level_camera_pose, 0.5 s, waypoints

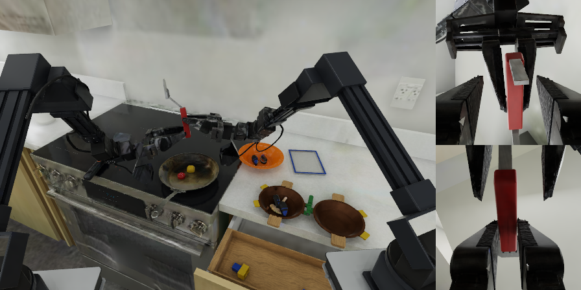R -91 343 666, -98 -19 -4, 8 -19 -98, 16. L -104 378 653, 96 -19 20, -16 19 97, 49. Camera 596, 0 54 84, 100 0 0
R477586416402481496508481402016 L474594413596481520484519597049

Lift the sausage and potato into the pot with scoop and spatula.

R478585416402481496508481402000 L456599411596482521482520596050
